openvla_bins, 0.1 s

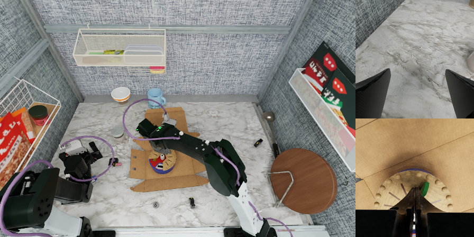R -59 148 838, 13 12 98, 96 21 -16, 0. L -432 146 807, -43 -59 68, 90 -35 26, 85. Camera 806, 1 -65 -76

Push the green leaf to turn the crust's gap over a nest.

130 130 126 128 128 128 0 128 128 128 128 128 128 255
